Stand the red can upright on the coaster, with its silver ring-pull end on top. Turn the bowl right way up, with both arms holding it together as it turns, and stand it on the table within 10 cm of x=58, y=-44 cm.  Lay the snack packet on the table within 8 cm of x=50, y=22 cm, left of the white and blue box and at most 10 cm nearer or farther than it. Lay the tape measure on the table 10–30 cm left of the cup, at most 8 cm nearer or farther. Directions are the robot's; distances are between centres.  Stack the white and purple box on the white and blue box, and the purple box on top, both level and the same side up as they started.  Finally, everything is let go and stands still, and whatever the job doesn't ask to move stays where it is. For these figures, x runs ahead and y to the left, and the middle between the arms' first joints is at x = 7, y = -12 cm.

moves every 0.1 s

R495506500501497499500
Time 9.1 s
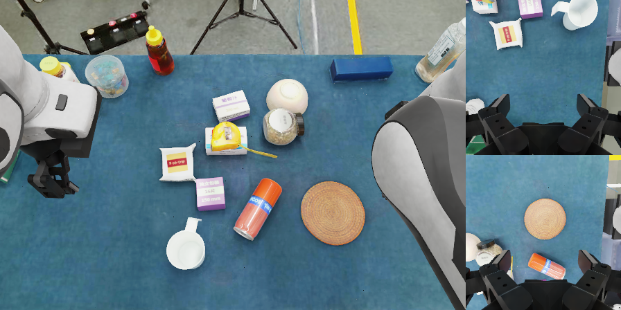C568 R562633297498600501496500400085e560551178 L436636299500600497497497400085e434550183

R490511500501494498500
R481522499502488496500
R473533497503483494500
R468541496503479492500
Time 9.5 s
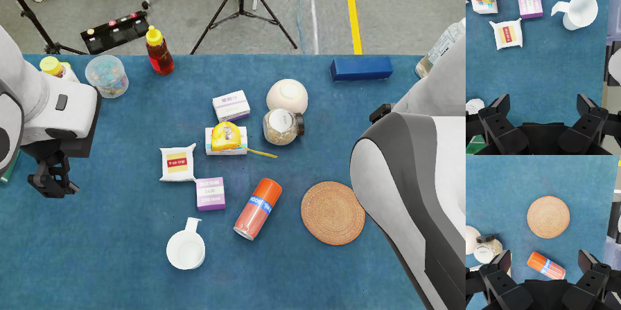C568 R558636298500600503503503400085e560551178 L436636299500600497497497400085e434550183

R467545494503477491500
R476537495502481492500
R477536496502481492500
R477537498502481492500
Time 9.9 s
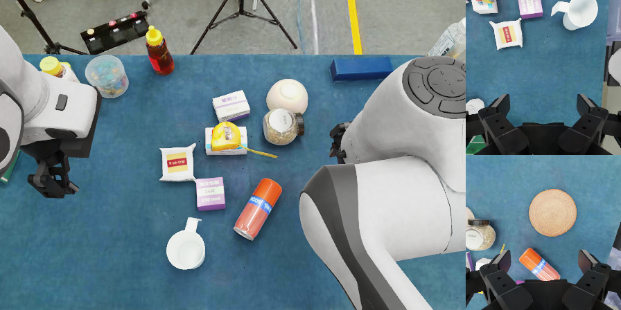C568 R547647297506600508524506403085e561550178 L436636299500600497497497400085e434550183

R481532499502483493500
R478536498502482492500
R476538498502480491500
R479533498501483492500
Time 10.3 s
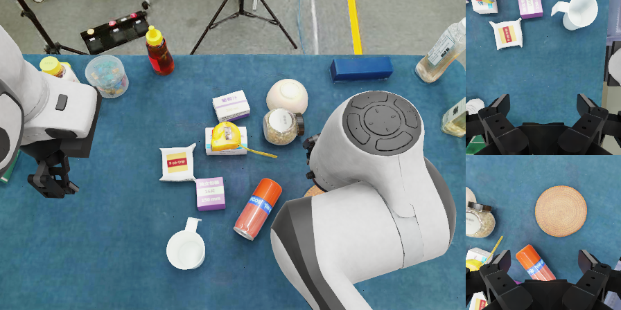C568 R541655297511599513540508409085e561549181 L436636299500600497497497400085e434550183

R476536497501482492500
R475539498501481492500
R479534498501483493500
R476537497501482493500
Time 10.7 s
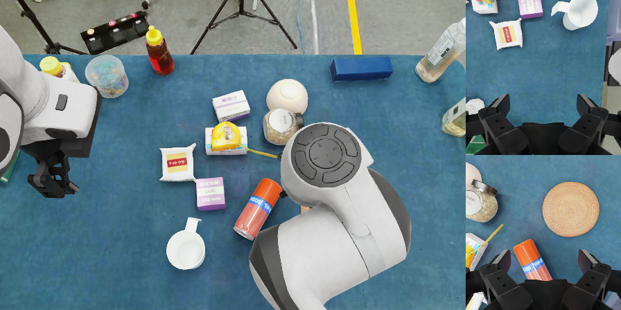C568 R534664297515597518555507417085e559547188 L436636299500600497497497400085e434550183

R473539497501481493500
R477534497501484494500
R474537496501484493500
R475538496501484493500
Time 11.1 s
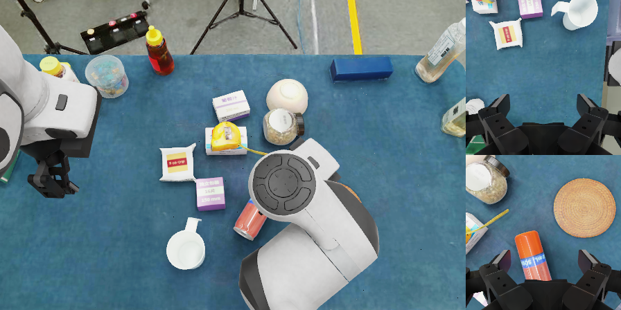C568 R526672296517595524569506428085e556544196 L436636299500600497497497400085e434550183

R478535497501486494500
R481533497500487495500
R484529498500489496500
R485525500500490497500
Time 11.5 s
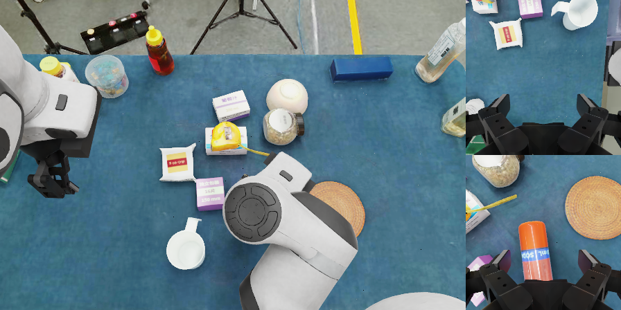C568 R521680295519594529579503439085e551543204 L436636299500600497497497400085e434550183

R485522501500492497500
R487518502499494498500
R488516502499495499500
R488514502499495499500
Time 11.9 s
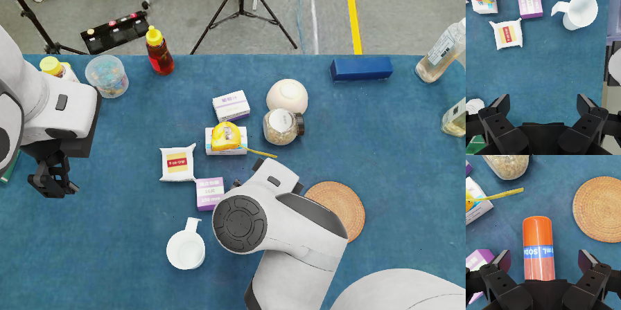C568 R518683295520593532583501444085e548543209 L436636299500600497497497400085e434550183

R489514501499496499500
R489514500499496499500
R489514500499496500500
R491512500498497500500
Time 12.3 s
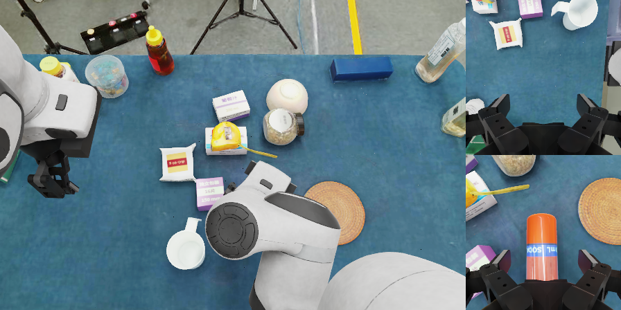C568 R516685296520592534585500448085e546543213 L436636299500600497497497400085e434550183

R493509500
R495507500
R496506500
R497506500
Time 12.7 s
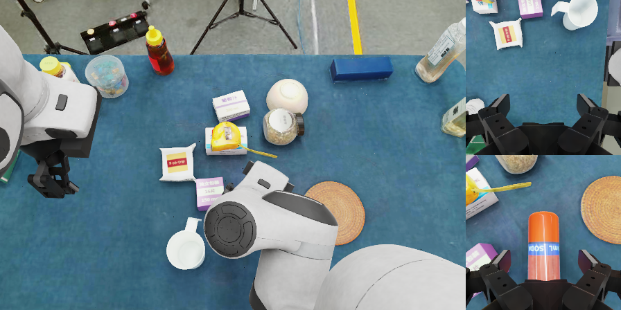C568 R515686296520592533586500448085e546543215 L436636299500600497497497400085e434550183

R497506500
R497506499
R498505500
R499503500
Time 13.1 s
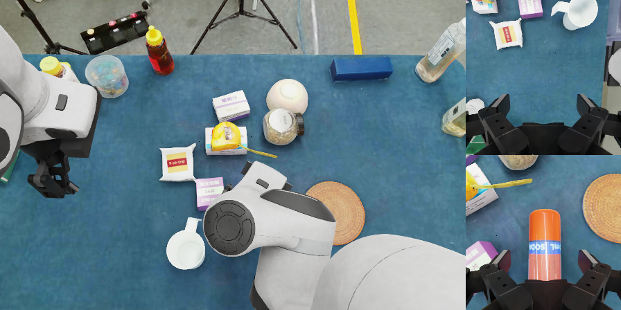C568 R515687295519593532586500449085e547543217 L436636299500600497497497400085e434550183

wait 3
R501498500
R501498500
R501498500
R501498500
R501498500
R501498500
R502507499
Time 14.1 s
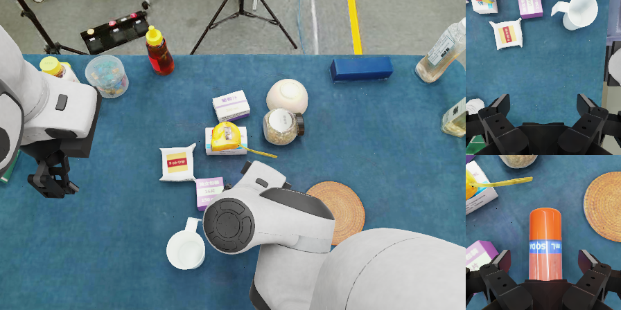C568 R514688296519593531586500449085e547543219 L436636299500600497497497400085e434550183

R501516499
R501526498
R499532498
R496534498496501503500
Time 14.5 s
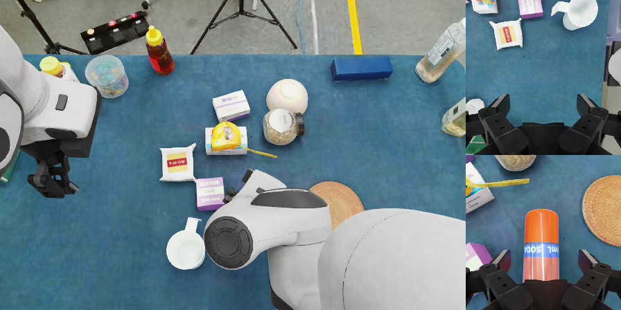C568 R516692295521590537587500450085e548544225 L436636299500600497497497400085e434550183

R494532499495501503500
R493527498495501503500
R494523498495501503500
R496519498496500502500
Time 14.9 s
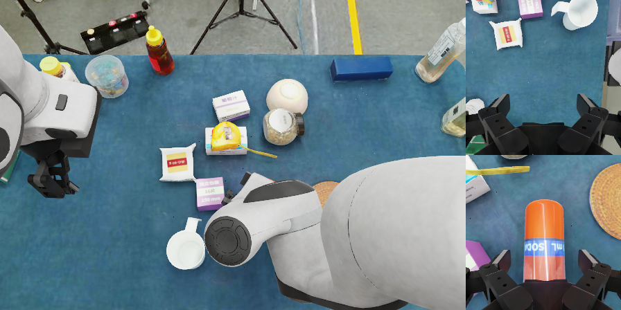C568 R515698296520591535586501449085e551546238 L436636299500600497497497400085e434550183

R498518498496500502500
R500517497496500501500
R500518497496501501500
R500518496497501501500
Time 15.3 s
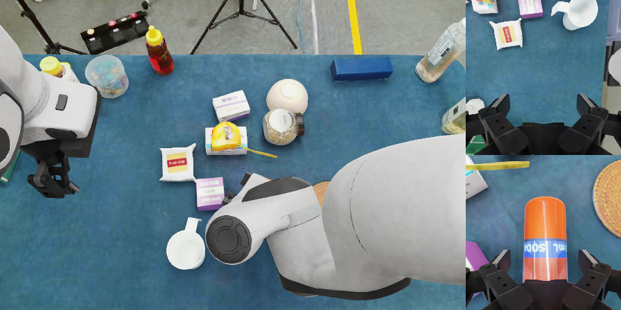C568 R515701296520591535586501449085e553548243 L436636299500600497497497400085e434550183

R499515496497500501500
R498513495496500501500
R498510496496500501500
R498508496497500501500
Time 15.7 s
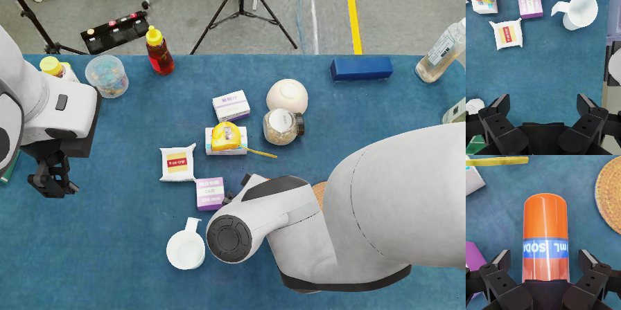C568 R515703296520592534586501449085e554549246 L436636299500600497497497400085e434550183

R499507496497500500460
R499507495497499500460
R499507495497499500460
R499505496498499500460
